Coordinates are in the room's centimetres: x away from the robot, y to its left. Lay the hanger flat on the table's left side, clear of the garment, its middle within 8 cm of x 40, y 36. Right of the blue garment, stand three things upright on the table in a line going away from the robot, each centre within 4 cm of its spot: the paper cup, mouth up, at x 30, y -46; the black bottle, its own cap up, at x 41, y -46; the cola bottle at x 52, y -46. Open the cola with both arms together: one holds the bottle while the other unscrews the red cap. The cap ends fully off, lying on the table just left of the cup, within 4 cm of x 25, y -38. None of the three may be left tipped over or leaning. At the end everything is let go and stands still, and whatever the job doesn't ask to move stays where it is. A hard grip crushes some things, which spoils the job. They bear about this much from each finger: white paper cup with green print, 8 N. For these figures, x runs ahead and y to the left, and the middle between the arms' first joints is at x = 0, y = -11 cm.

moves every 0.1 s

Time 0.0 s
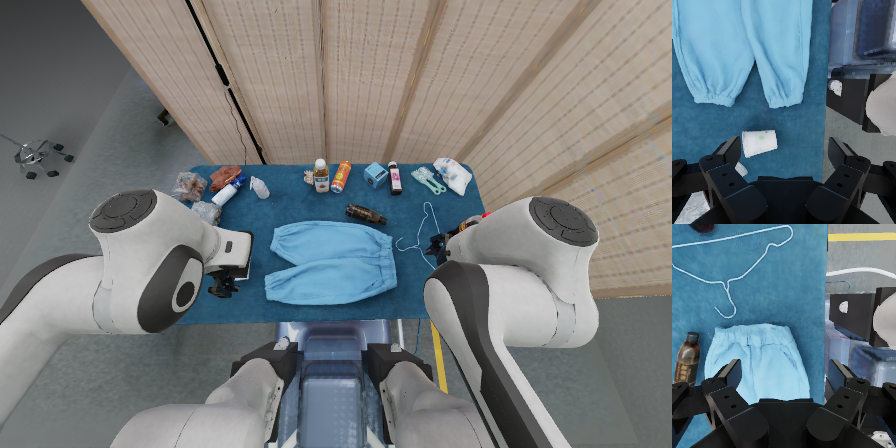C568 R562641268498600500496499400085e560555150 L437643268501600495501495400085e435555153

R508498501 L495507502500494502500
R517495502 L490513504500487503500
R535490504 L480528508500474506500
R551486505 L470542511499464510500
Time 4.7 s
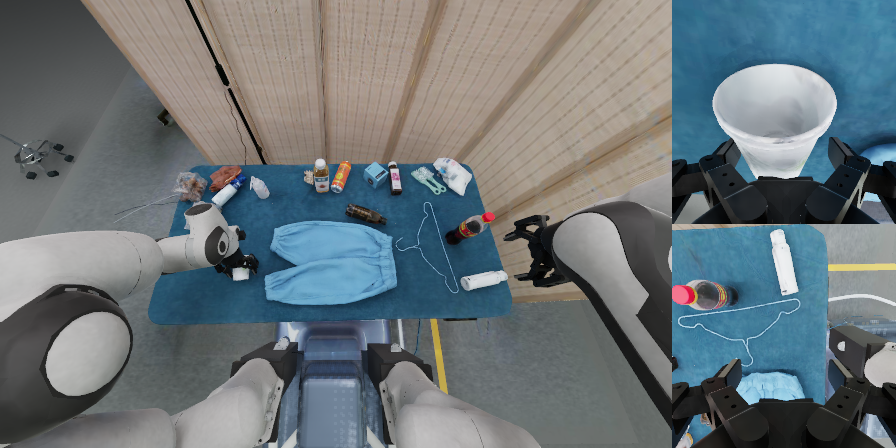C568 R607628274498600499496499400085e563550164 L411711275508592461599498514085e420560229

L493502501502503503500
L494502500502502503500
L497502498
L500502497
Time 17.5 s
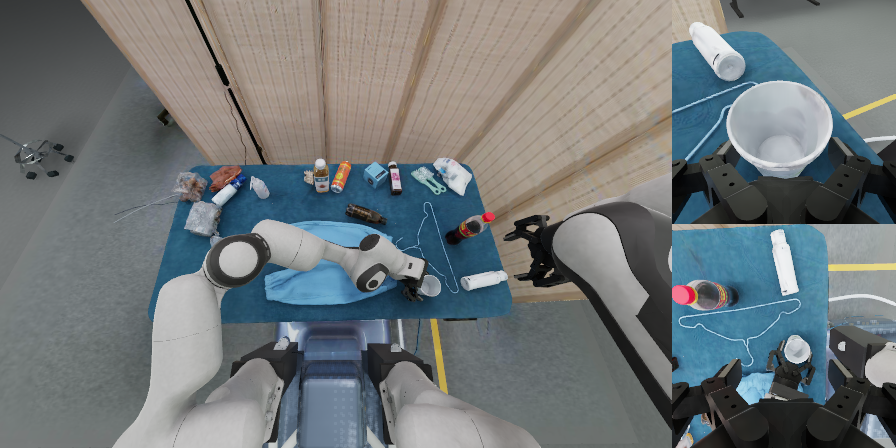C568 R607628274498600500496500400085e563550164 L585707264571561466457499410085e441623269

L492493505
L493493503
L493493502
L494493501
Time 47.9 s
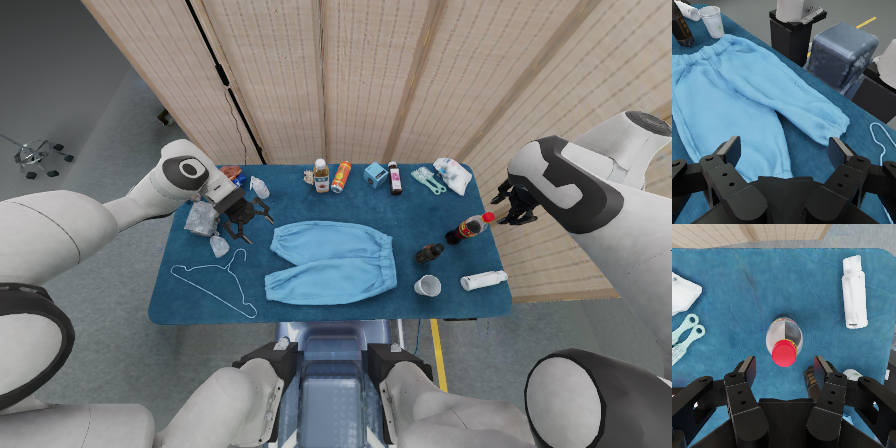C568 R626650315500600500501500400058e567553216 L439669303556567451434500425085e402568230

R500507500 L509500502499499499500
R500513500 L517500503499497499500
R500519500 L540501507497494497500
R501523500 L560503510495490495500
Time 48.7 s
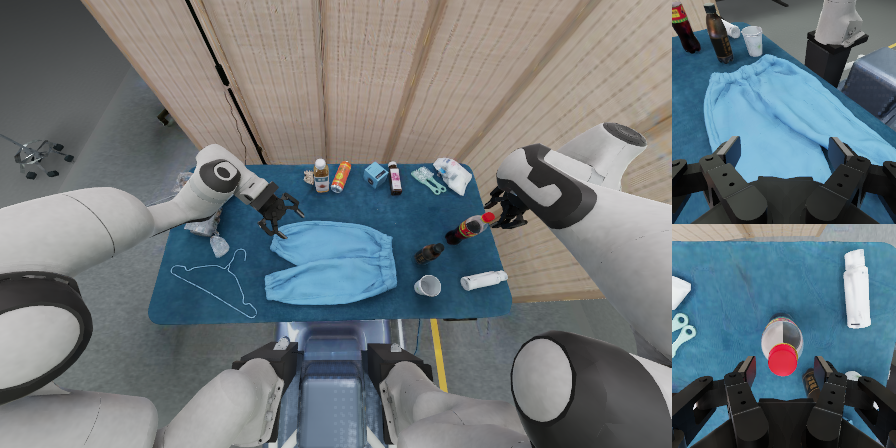C568 R626657315499600498501498400058e566555220 L470670309568560457446501416085e405570236

R503506502 L586505515493485492500e514512522
R503503502 L585505515493485492500e515514523
R503503502503500499460 L584506515493486492500
R502503500502500499460 L585506515494486492500
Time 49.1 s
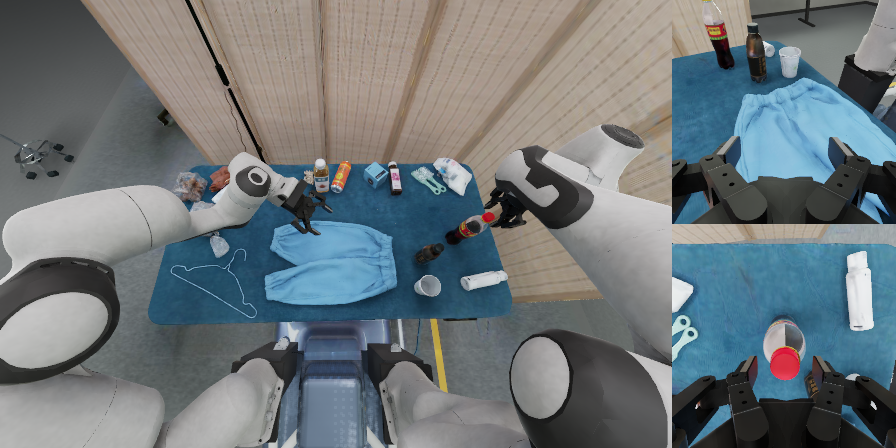C568 R626658315500600499501499400051e566555220 L496671314578552465459501409085e409574242

R500502499501500499460 L584506515494487492500
R499501499501500500460 L583507514494488493500
R498499500500500500463 L579508513495490493500
R498499499500500500470 L575507514496491494500
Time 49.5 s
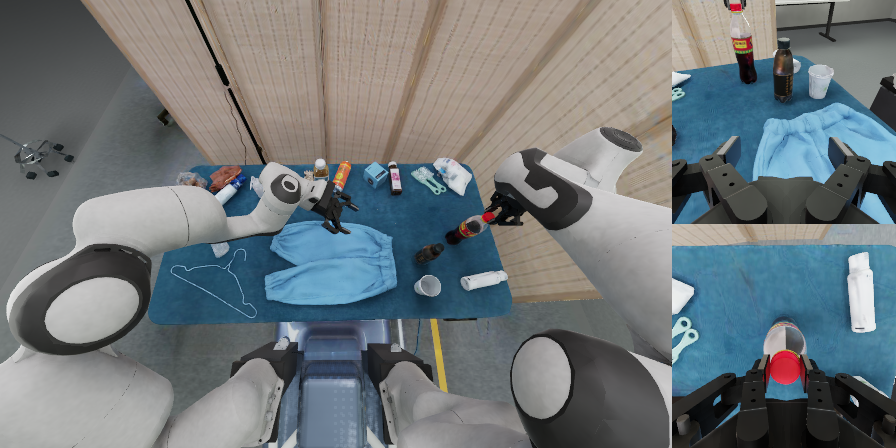C568 R627658315500600500500500400030e567555220 L520674317584547473469501405085e415579249

R498499499500500500470 L572507516496492494500e528528528
R498499499500500500470 L571507516496493494500
R498499499 L571508516496494495500
R498499499 L571510515497494496500
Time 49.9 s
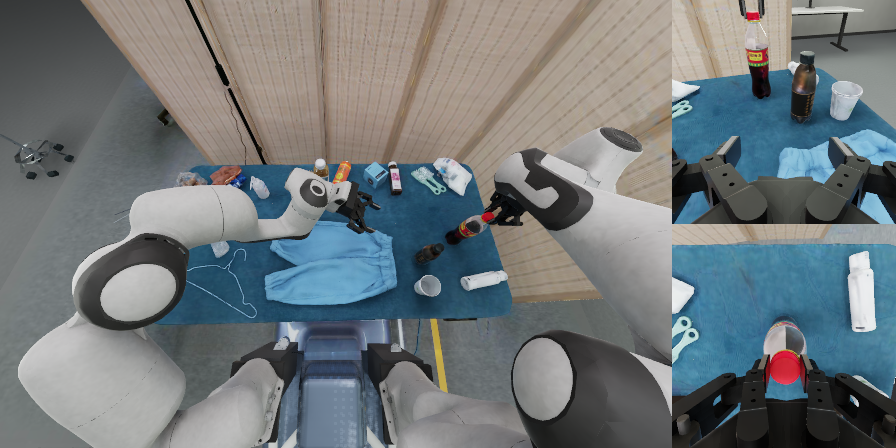C568 R627658315500600500501500400030e567555220 L541675319587543477474501403085e423586256

R499491499 L571512515497495496500
R499483499 L570513515497495496500
R500468499 L558512514497496496500
R501453499 L547511514497496497500
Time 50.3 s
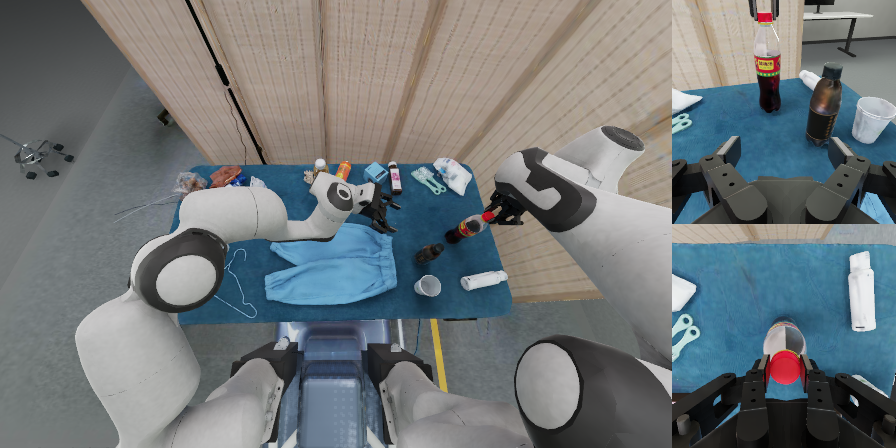C568 R626656315500600501502501400030e567554218 L560677321589540480478501403085e432593261

R501449499 L528509513497497498500
R502449500 L515506512498498498500
R502463500 L506504510
R502476499 L503503508
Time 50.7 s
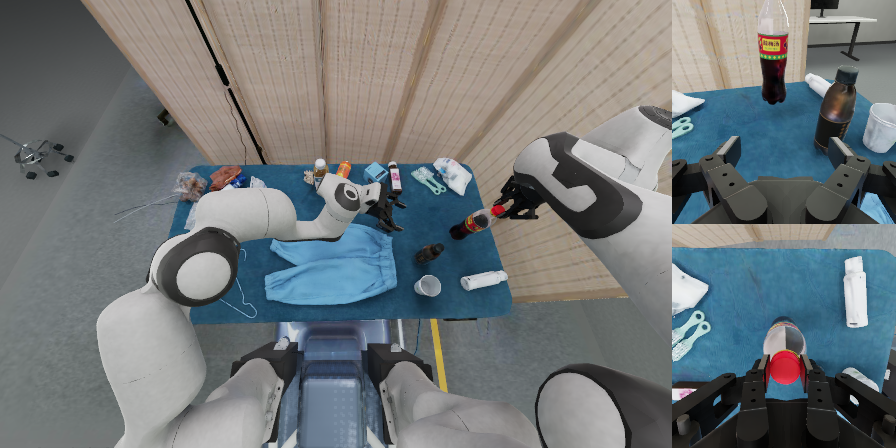C568 R626645316499600503502503400030e568552213 L564679323590539481479500402085e436597263

R502486499497502499490 L503503506
R502490499497502499490 L504503504
R503491500497502499490 L504503502
R503490500497502499490 L504502501
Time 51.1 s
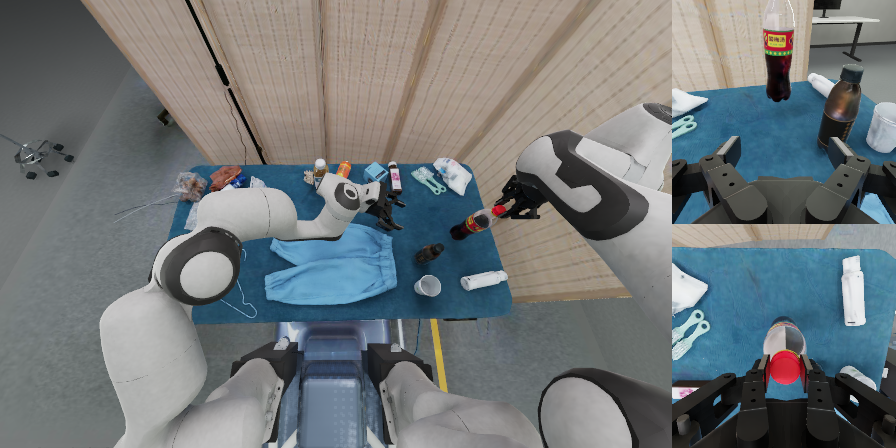C568 R626644315499600502502502400030e568552213 L564680324590539482480500402085e436598263

R503491501498502499490 L503500499
R503493502
R503497502
R502500501
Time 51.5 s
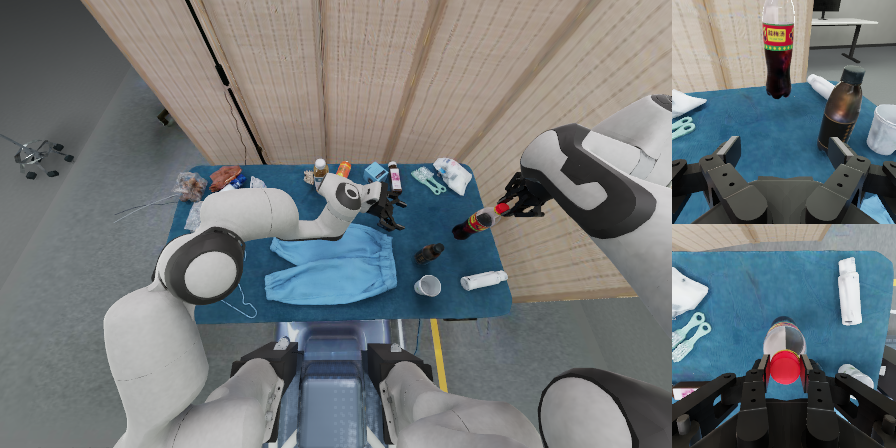C568 R626642315500600501501501400030e568552213 L565680324590538481480499402085e437599263

R502502501
R502503500
R502502500
hold
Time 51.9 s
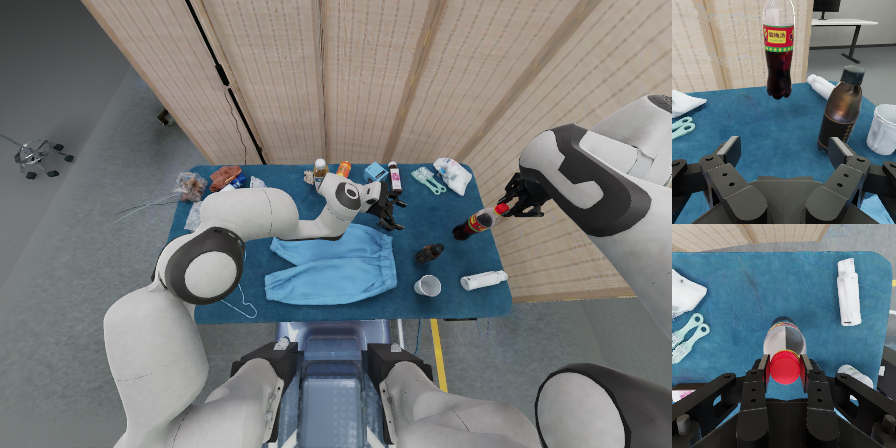C568 R626643315500600500500500400030e568552214 L565679324590538481480499402085e437599263

hold
hold
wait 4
R493501501
R487501502
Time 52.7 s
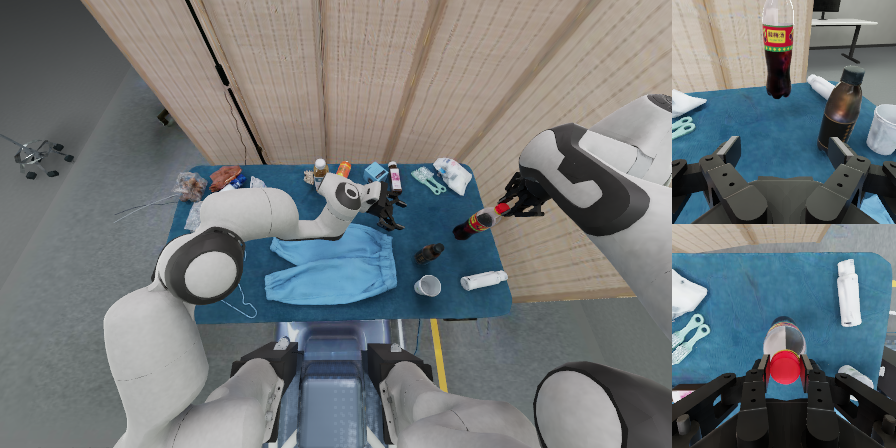C568 R626642316500600500500500400030e568552214 L565679324590538481480499402085e437599263

R472502504
R458503505
R441505506
R429506505
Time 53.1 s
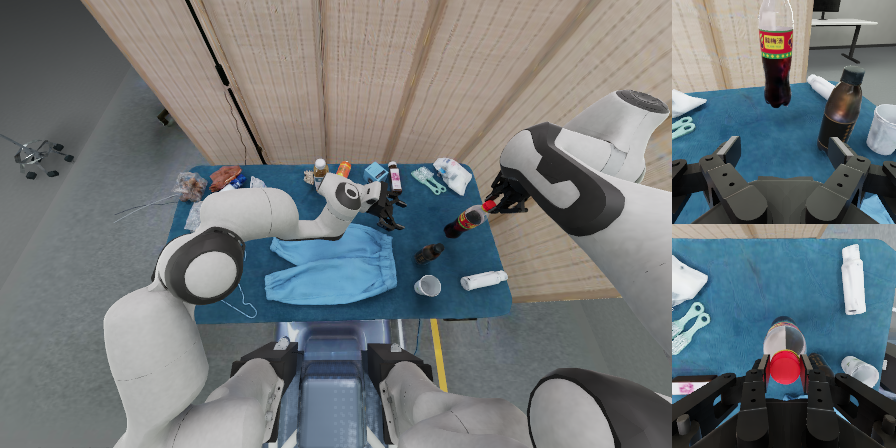C568 R615644319501600498501498400030e566552213 L565679324590538481480499402085e437599263

R423509505
R423511504
R435515503503500500490
R447519501503500500490
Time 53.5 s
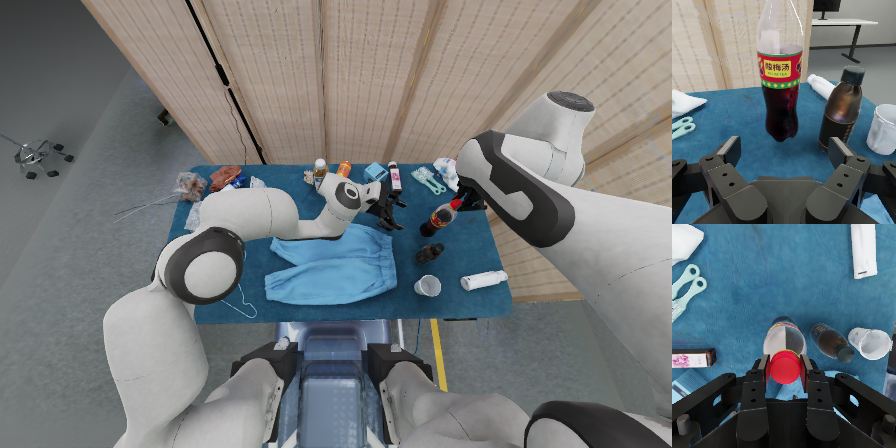C568 R593647321500600497501497400030e563551211 L565679324590538481480499402085e437598263

R467524498503501500490
R483529496503501500490
R494526496503501500490
R498523497503501500490
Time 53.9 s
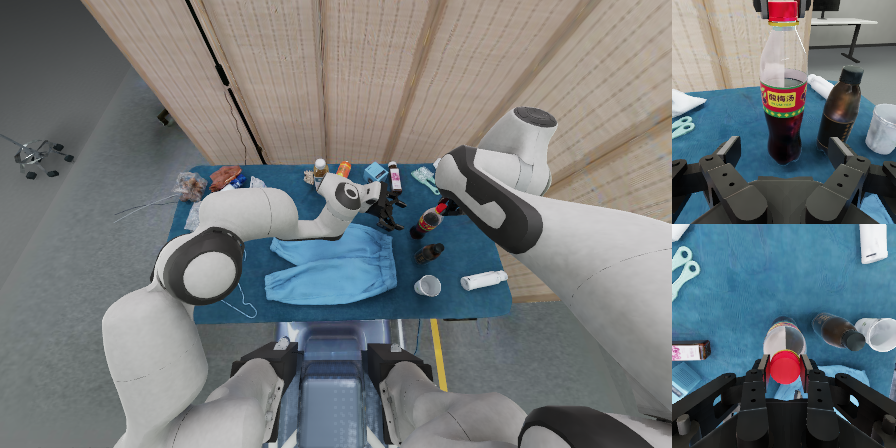C568 R587654320501600498501498400030e562551212 L565679324590538481479499402085e437598263

R499518499503501500490
R498515500503501501490
R498511501503501501490
R498508501503501501490
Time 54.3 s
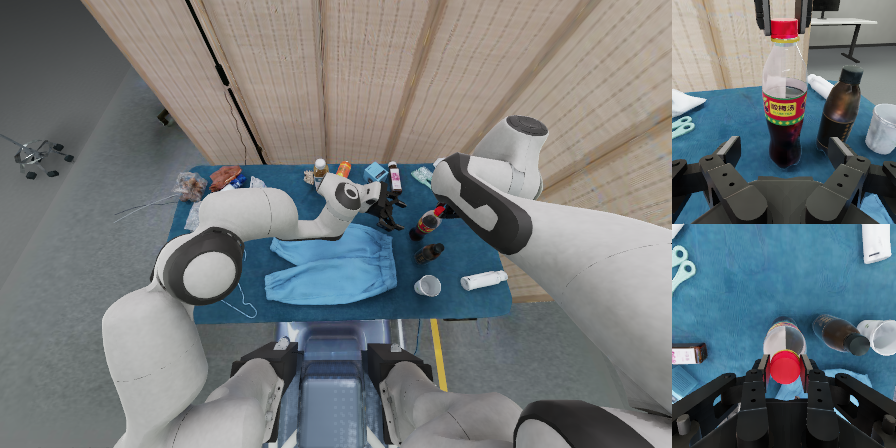C568 R587657320501600498501498400030e562552212 L565679324590538481479499402085e437598263

R498506501503501501490
R497504501503501501490
R497504501503501501490
R497504501503501502490
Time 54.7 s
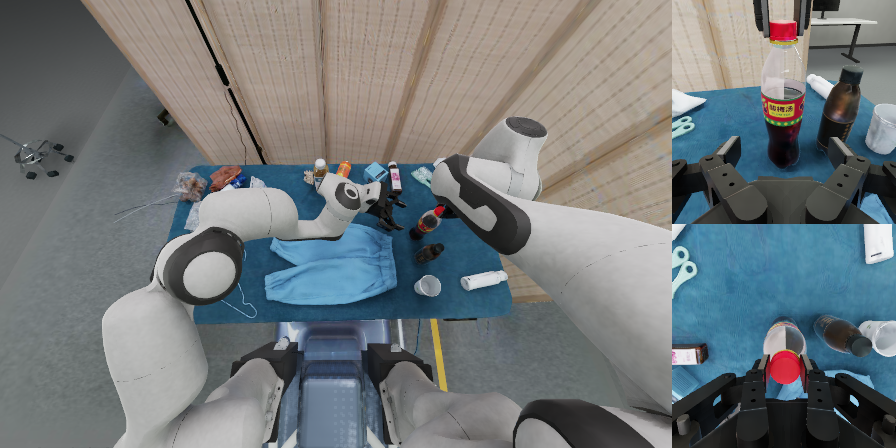C568 R587658320502600499501499400030e562552212 L565679324590538481479499402085e437598263

R497504500
R497502499
R496502498
R496502498
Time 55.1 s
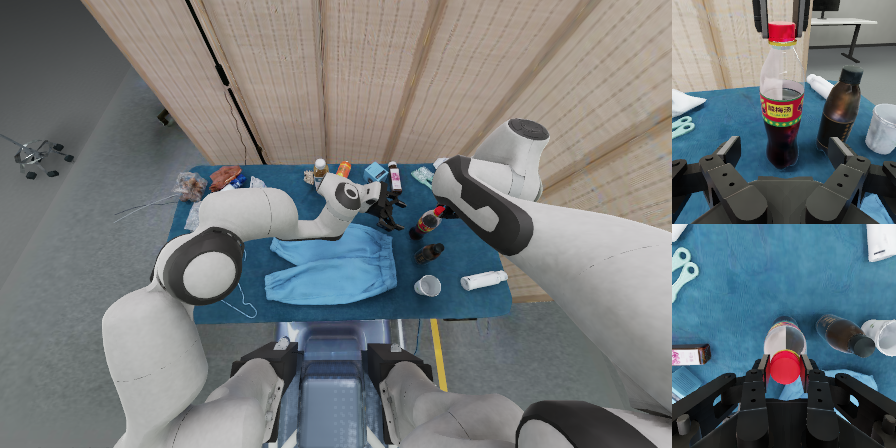C568 R588658321501600500500500400030e562551212 L565679324590538481479499402085e437598263

R496502499
R496502499
R497502499
R498502499
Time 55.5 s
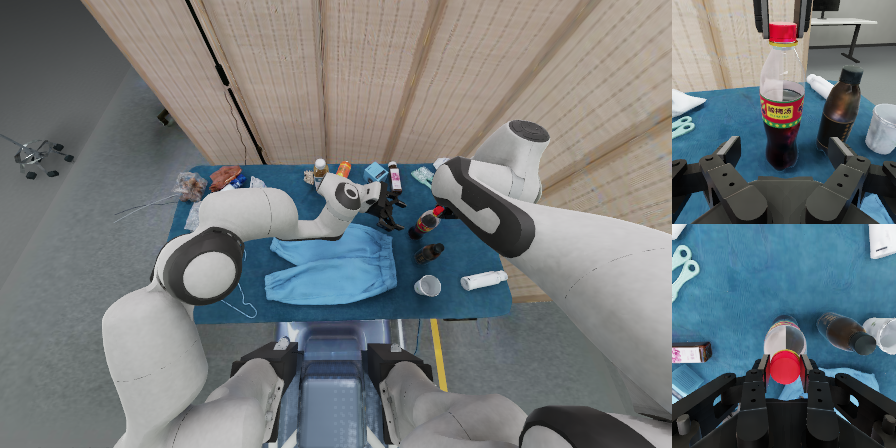C568 R587658320500600501500501400030e562551211 L565679324590538481479499402085e437598263

R499502499
R499502499
R500502499
R500502499 L508503499
R500502499 L516506497
R500502499 L529512494
R500502499 L540518492
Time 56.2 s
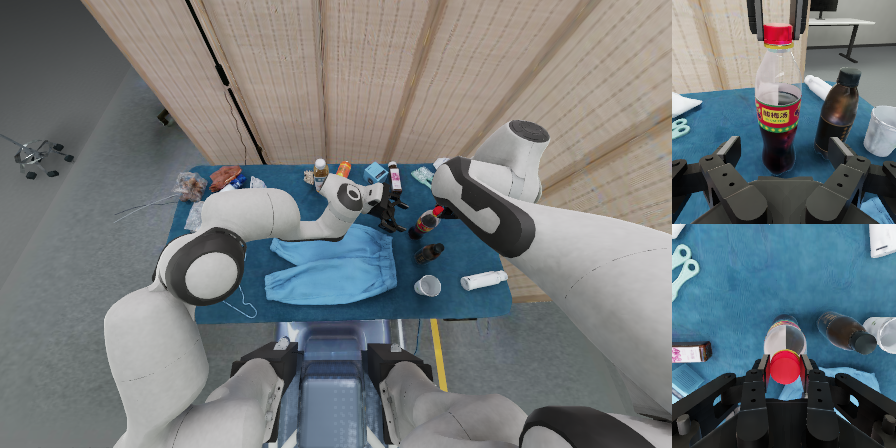C568 R587658321500600501500501400030e562551211 L568680321590538479478499402085e439599263

R500502499 L549523493
R500502499 L552526496
R500502499 L547525500
R500502499 L540524504
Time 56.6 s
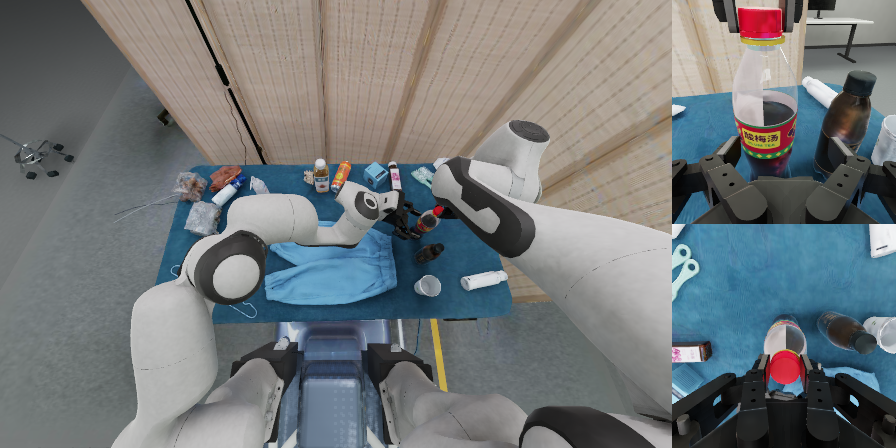C568 R587658320500600501500501400030e562551211 L580684317590538479478499403085e447603264

R500502499 L531521508501497500500
L527519505
L520516505
L515514505
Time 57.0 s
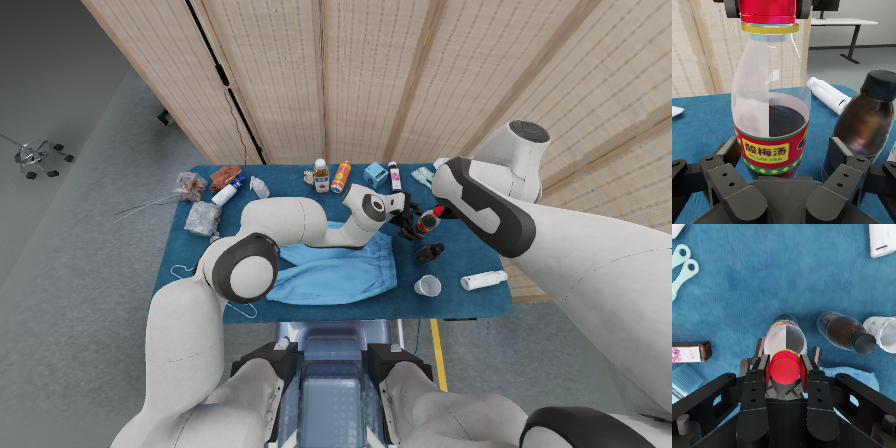C568 R587658320499600501500501400030e562551211 L586686317590538480479499402085e451607265

L510512506
L508512506
L507511507501499501460
R501502499 L507510506501499501460
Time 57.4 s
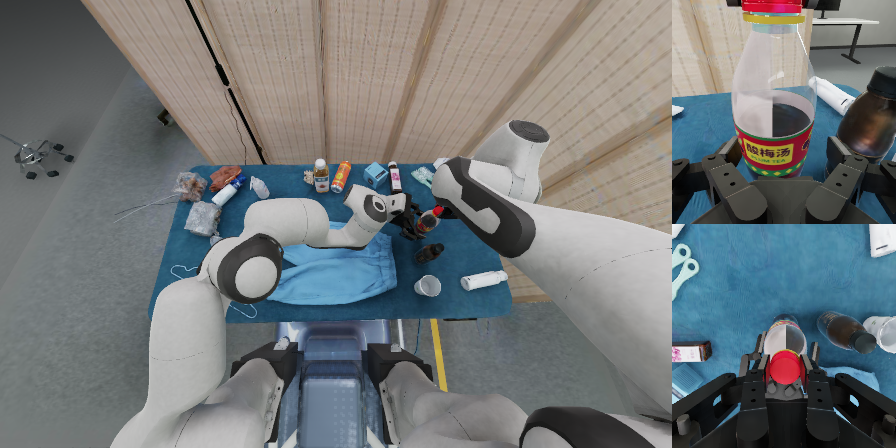C568 R586658320499600501500501400030e562551211 L587687318590538480479499402077e452608265

R501502499 L505507504501499501460
R501502499 L503504502500500501460
R501502499 L501502498500501500460
R500502499 L500502495500502500460
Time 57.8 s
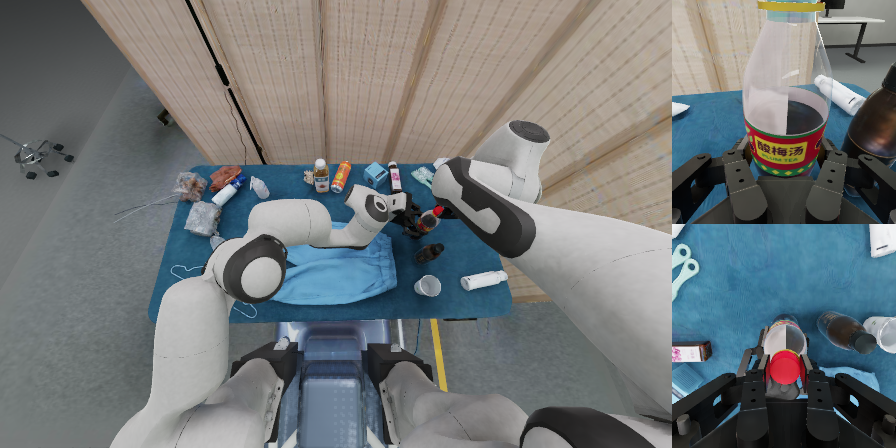C568 R587658320499600501500501400030e562551211 L588688320591538482481499402058e454610265

L500502496500502500460
L500502496500501500460
L500502496
L500502496
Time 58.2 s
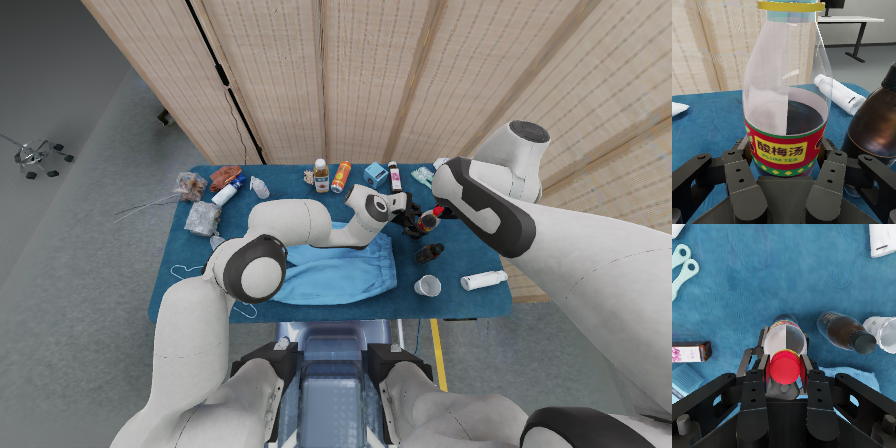C568 R587658320499600501500501400030e562551211 L588688320590539482481499402058e454610265

L500502496
L500502496
R500502500499493499490 L500502496
R500501500499487499490 L500503496
R500501500499470499490 L500503496
R500501501499457499490 L500504496
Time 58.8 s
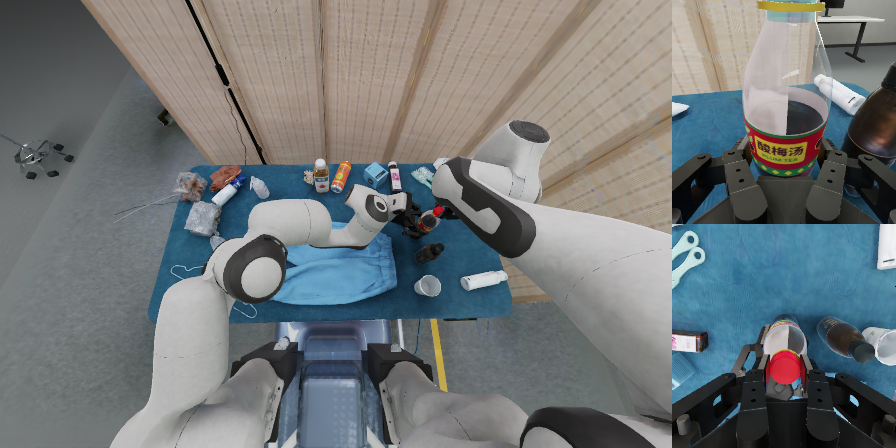C568 R587658321499600501517501402030e562551211 L588688320590539482481499402058e454610265

R500501501499443499490 L500504496
R499501502499436499490 L500505496
R499500502499431499490 L500505496
R499499502499429499490 L500505496
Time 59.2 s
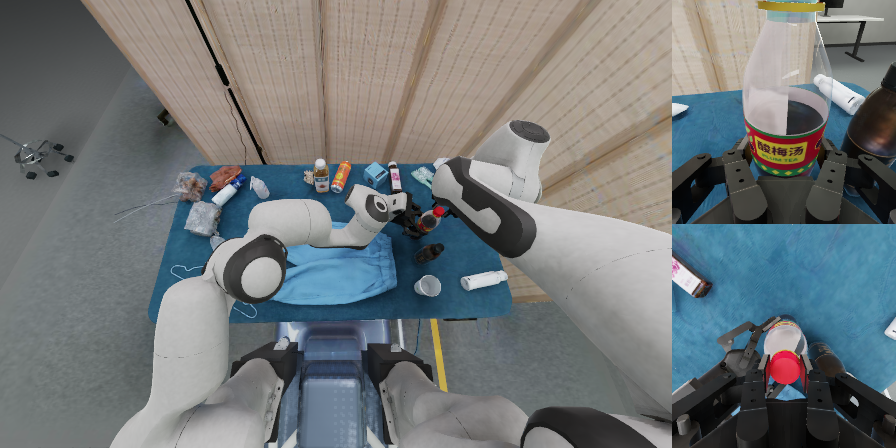C568 R586658321499600501574502432030e563551211 L588688320590539482480500402058e454610265

R498498502499428499490 L500505496
R498496501499428499490 L500505496
R498495501499428498490 L500505496
R498495500499428498490 L500505496
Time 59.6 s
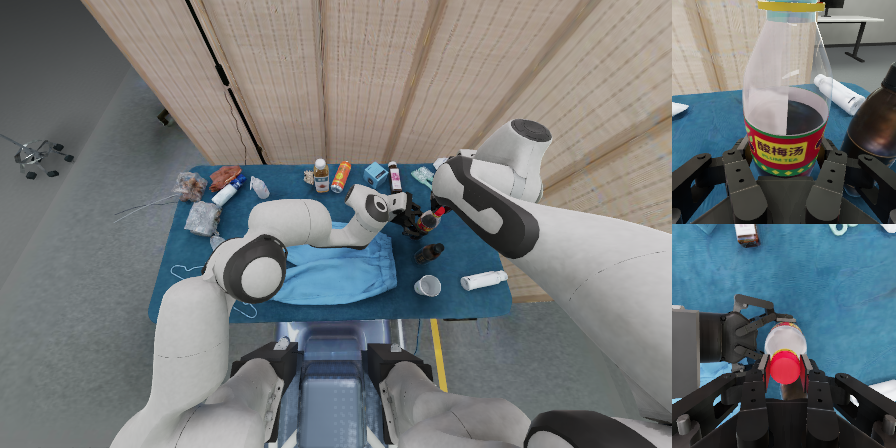C568 R586657322498600502600502500030e563551211 L588688320590539482481499402058e454610265

R498496500498428498490 L500505496
R498498499498427498490 L500505495
R498499498498427497490 L500505495
R498498498498427497490 L500505495
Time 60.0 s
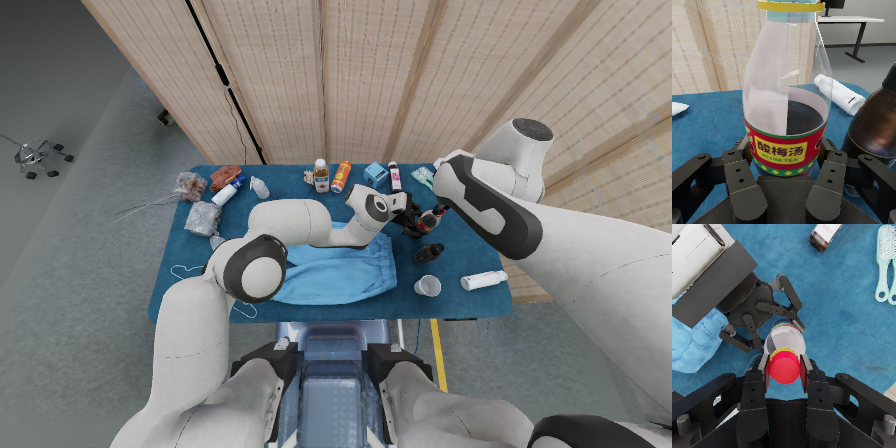C568 R585657322498600502573500568030e563551210 L588688320590539482481499402058e454610265

R499497498498429497490 L500505495
R499496497498430497490 L500505495
R499485497498444497490 L500505495
R499474497498458498490 L500505495
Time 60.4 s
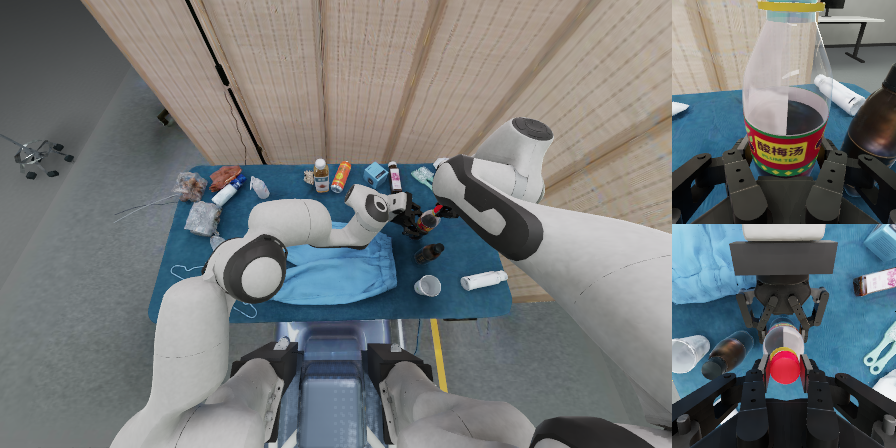C568 R584656321498600502517499599030e563551210 L588688320590539482481499402058e454610265

R500466498498474498490 L500505495
R500461498498486498490 L500505495
R501467498498493498490 L500505495
R506476498498496497490 L499505496
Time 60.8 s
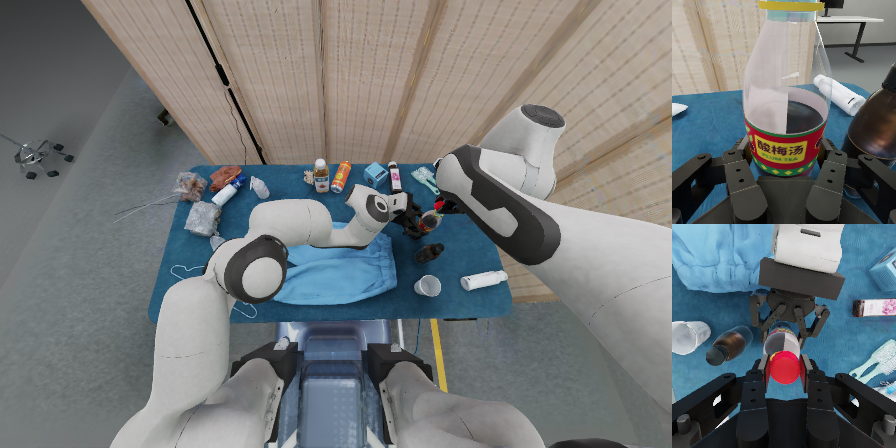C568 R581649321497600502501498600030e564550207 L588688320590539482481499402058e454610265

R510485497498498497490 L498505497
R512490497497499496490 L498505497
R512491498497499496490 L498505497
R512491498497499496490 L498505497
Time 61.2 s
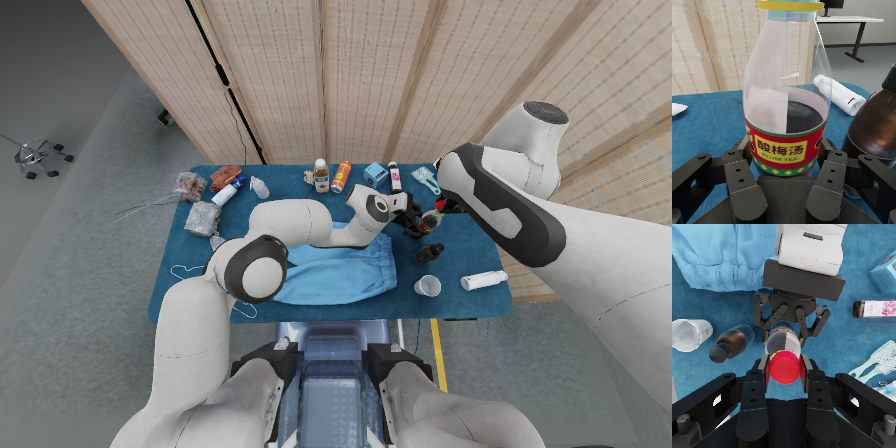C568 R582648321498600501500499600030e564550207 L588688320590539482481499402058e454610265

R510491499498499497490 L498505497
R508494500 L498505497
R505497501 L498505497
R502500501 L498505497
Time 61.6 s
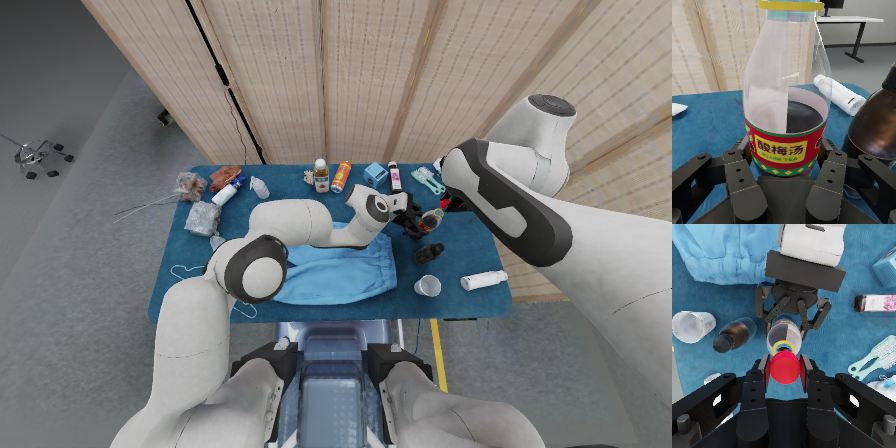C568 R584646320500600500499500600030e564550207 L588688320590539482481499402058e454610265

L498505497
L498505497
L498505497
L498505497
L498505497
L498505497
L498505497
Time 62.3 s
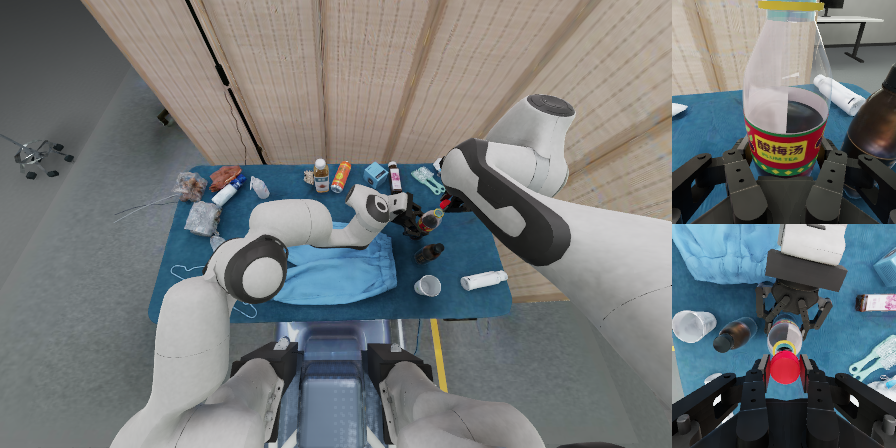C568 R584646320500600499499501600030e564550207 L588688320590539482480499402058e454610265

L498505497
L498505497
L498505497
R496502493 L498505497500501500527
R493506484499500500490 L498505497500501500527
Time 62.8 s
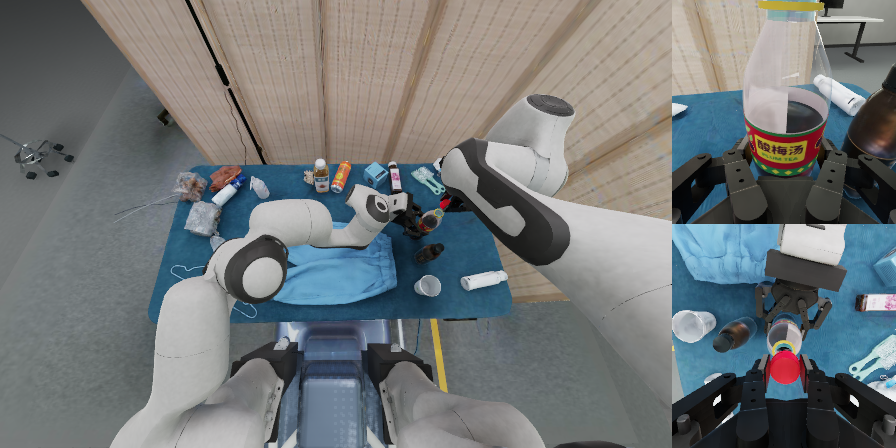C568 R584646320500600499499501600030e564550207 L588689319590539481480499402061e454610265

R483514463496500500490 L498505497500501500527
R475521442494501500490 L497503498500500500521
R467527424492501501490 L497498502501500499512
R463529413492502501490 L497494504
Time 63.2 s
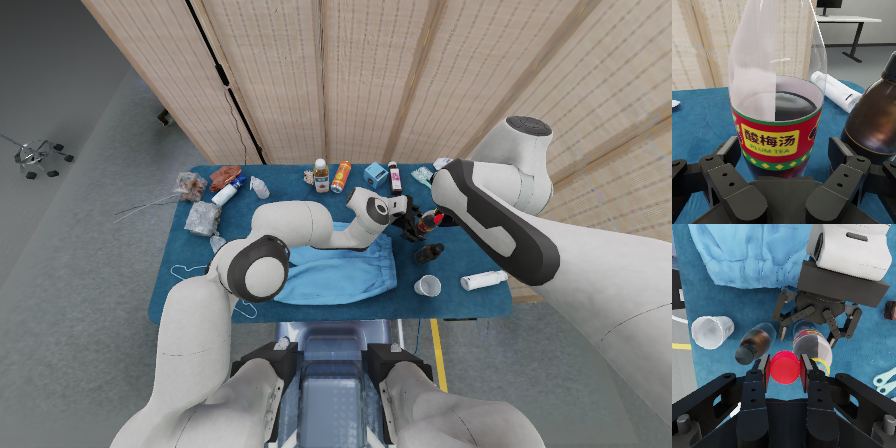C568 R579654308501600491498509600030e564549202 L589691318590539480480498402085e454612265

R463532409493502501490 L497493504
R464536408494502501490 L497494503
R468542410495501501490 L497494502
R471548414496501500490 L498495500
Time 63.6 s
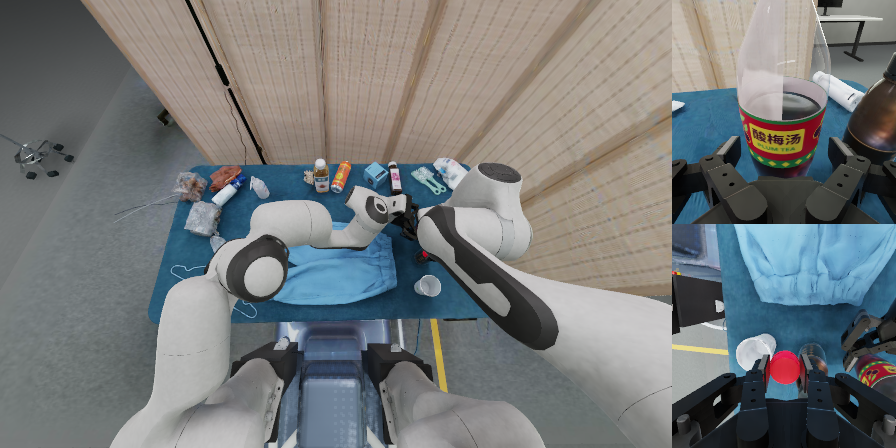C568 R571665284500598480498520598030e566547190 L588691319590539481480499402085e454611265

R475555420497501500490 L492492500
R478559424497502500490 L485491501
R481562432498502500490 L468486503
R483562440499501500490 L454481505
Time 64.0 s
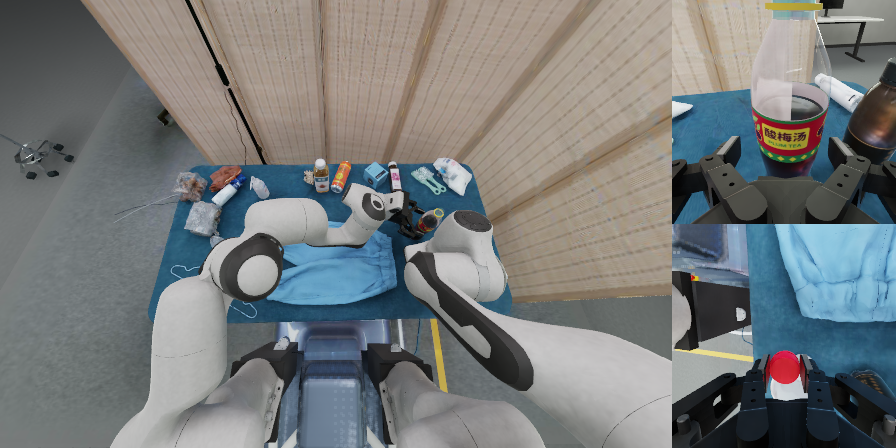C568 R567682263500597474498526597030e567547186 L584688322591538482480500402085e450609265

R487560455 L444478505
R491559467500501499490 L440476504
R495558481 L449480500
R497559489 L460484496
